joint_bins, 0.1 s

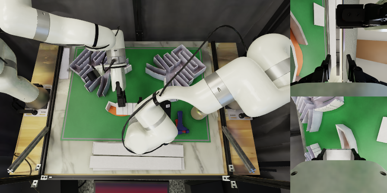R joints 27 22 -84 -30 80 -143, -106 -33 172, 57 -1 -82, -82 1 -57, 54. L joints 16 11 -61 -58 74 -136, -78 50 182, -82 -9 -57, -57 1 82, 31. Camera -332 -57 970, 34 1 -94, 0 -100 -1

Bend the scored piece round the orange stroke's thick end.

128 128 128 128 128 128 121 128 128 128 128 128 128 91
